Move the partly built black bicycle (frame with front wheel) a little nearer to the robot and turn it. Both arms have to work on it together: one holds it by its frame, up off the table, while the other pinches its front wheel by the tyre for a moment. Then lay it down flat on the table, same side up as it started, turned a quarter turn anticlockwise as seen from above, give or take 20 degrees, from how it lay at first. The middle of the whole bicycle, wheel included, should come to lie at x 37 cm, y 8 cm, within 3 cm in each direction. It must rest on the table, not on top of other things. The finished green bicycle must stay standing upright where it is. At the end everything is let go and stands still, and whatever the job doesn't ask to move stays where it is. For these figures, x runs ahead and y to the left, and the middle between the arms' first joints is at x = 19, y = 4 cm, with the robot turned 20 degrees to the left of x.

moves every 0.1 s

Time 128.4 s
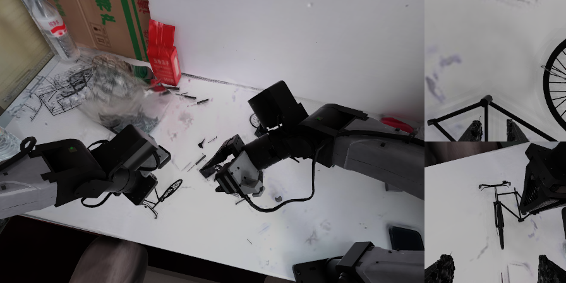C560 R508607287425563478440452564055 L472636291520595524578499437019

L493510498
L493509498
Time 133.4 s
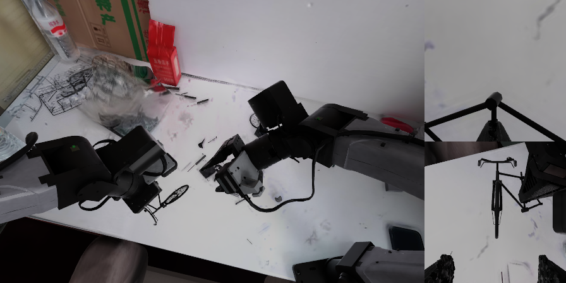C560 R508607287426563478440452564055 L474631285517597518569501428002

L505485498501501497499
L502494498
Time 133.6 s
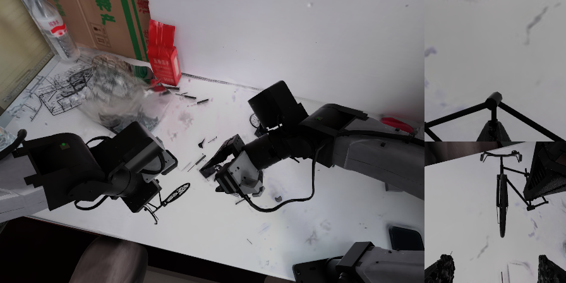C560 R508607287426563478440452564055 L475628285520596519569500427002

hold
L499503499
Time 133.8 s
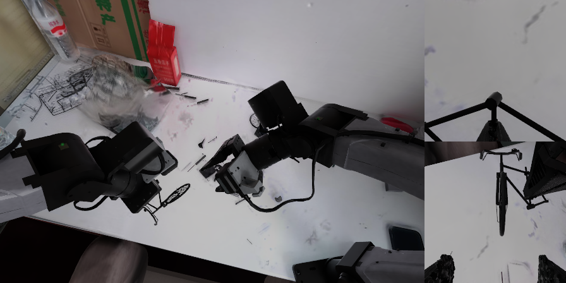C560 R508607287426563478440452564055 L475628285519596518569500427002

L500503500
L500502501
L500502501
L500502501
L500502501
L500502501
L500502501
L500502501
L500502501
L500502500
L500502500
L500502500
L499502500
L499502500
R489503503503502501500 L499502500
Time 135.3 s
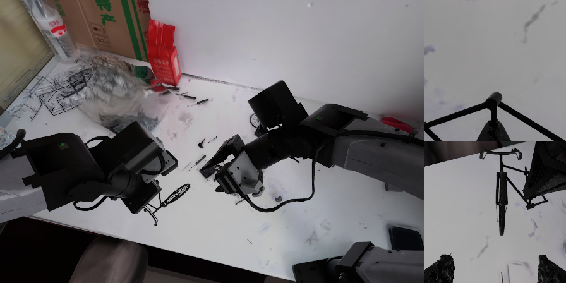C560 R508607287426563478440452564055 L475628285519596518569500427002

R477505506507504502500 L499502500
R471509503507503502500 L499502500
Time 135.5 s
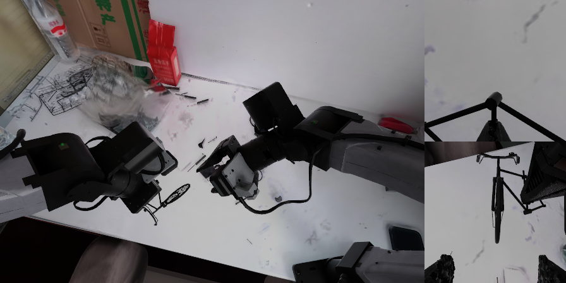C560 R504607287425563479440450562055 L475628285519596518569500427002

R472513502506503501500 L499502500
R481514502504504500500 L499502500
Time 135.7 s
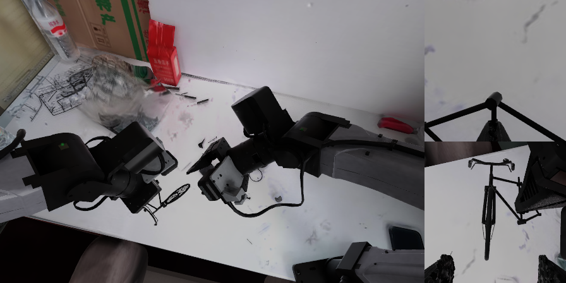C560 R500609286425563480440448561055 L475628285519596518569500427002

R487514502502504500500 L499502500
R490513501501503500500 L499502500
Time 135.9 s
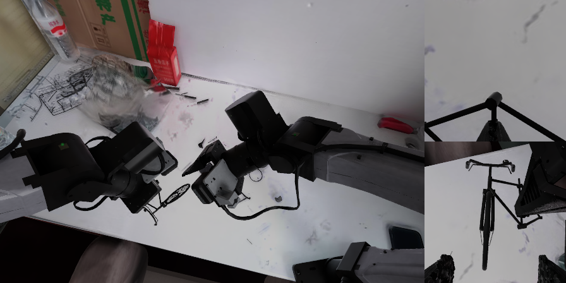C560 R498610285425564481440448560055 L475628285519596518569500427002

R491514501 L499502500
R494512500 L499502500
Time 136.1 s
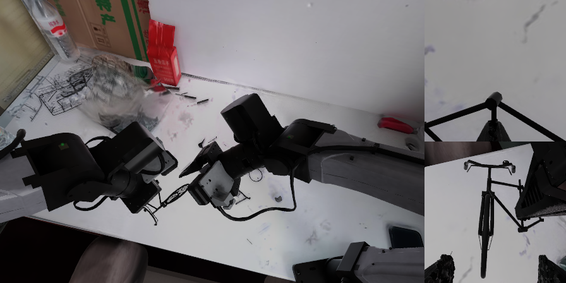C560 R496611285426564481440448560055 L475628285519596518569500427002

R495512500 L500502500
R496511500500502500500 L500502500
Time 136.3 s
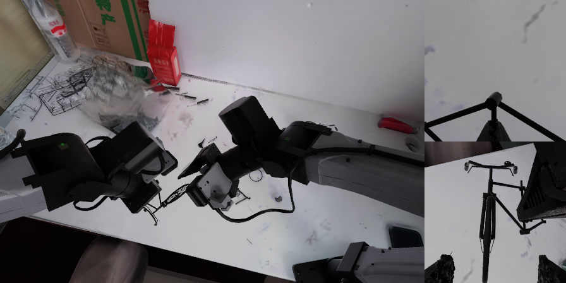C560 R496612284426564481440448560055 L475628285519596518569500427002

R495512499
R497511500
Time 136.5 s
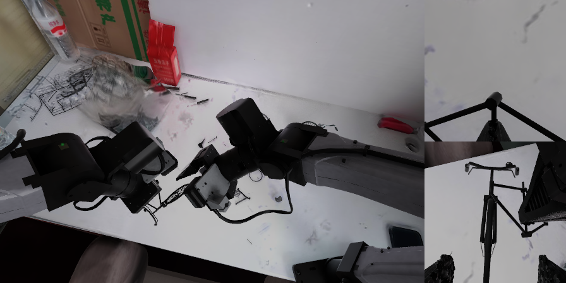C560 R495613284426564480439448560055 L475628285519596518569500427002

R498511500
R498510500500501500500
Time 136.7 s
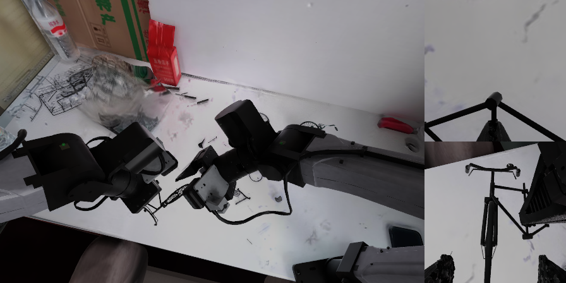C560 R495614284426564480439449560055 L475628285519596518569500427002

R499510500
R500509500
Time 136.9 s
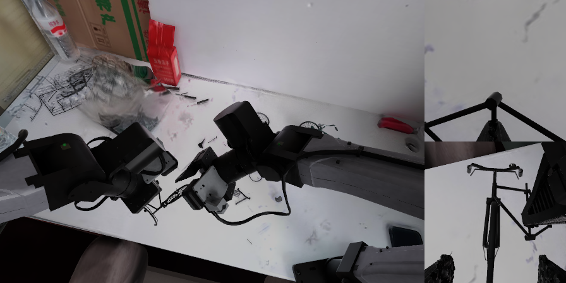C560 R494614283426565480439449561055 L475628285519597518569500427002

R500506501
R500505501
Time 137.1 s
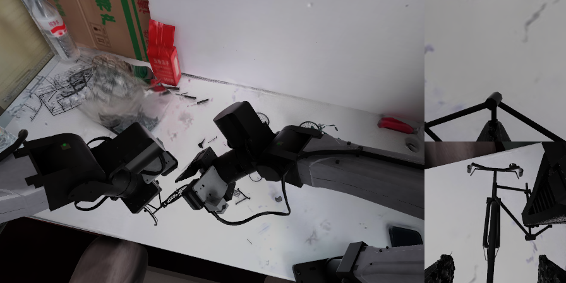C560 R494615283426565480439449561055 L475628285519597518569500427002

R501506501500501500460
R501506501500501500460
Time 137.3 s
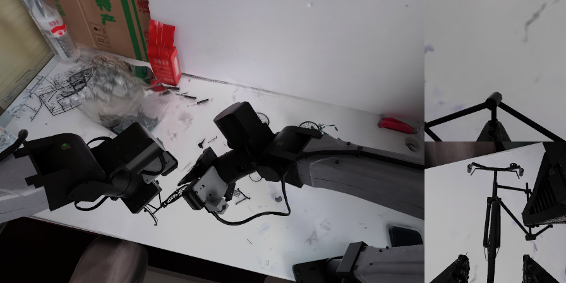C560 R494615283426565480439449561026 L475628285519597518569500427002

R501505501500501500470
R500503501500501500490
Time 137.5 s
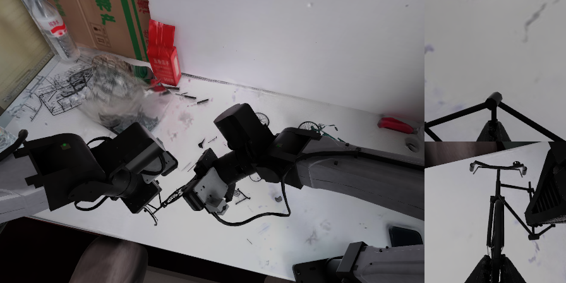C560 R495616283426565480439449561007 L475628285519597518569500427002

hold
hold
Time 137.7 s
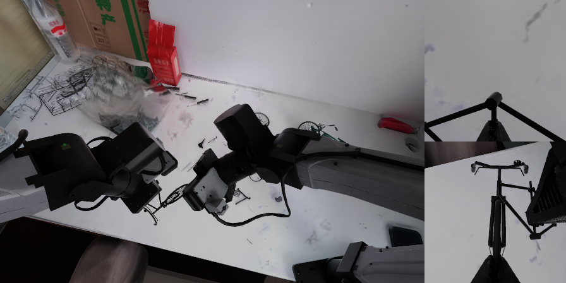C560 R495616283426565480439450561004 L475628285519597518569500428002

hold
hold
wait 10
